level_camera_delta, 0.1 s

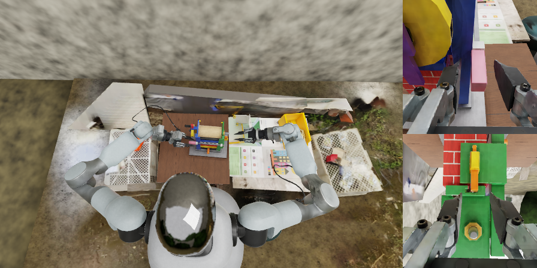R 197 1139 377, -87 49 8, -9 -1 -100, 29. L -54 1142 342, 87 49 -8, -9 -2 -100, 34. Camera 1337, 0 94 33, 100 0 0

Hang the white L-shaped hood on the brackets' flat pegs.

R500500500500500500501 L497501500500500500501
